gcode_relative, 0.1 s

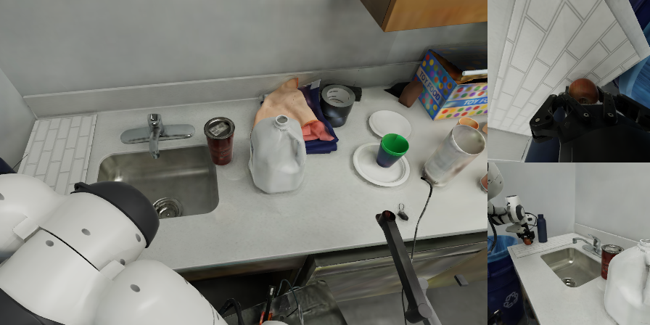R 560 491 26, 26 15 -96, -48 88 1, 64. Camera 15 -5 824, 56 -19 -80, -33 -94 0

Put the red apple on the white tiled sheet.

G91 G1 X0.1 Y-0.4 Z0.1 A0.0 B0.0 C0.0 S23.7
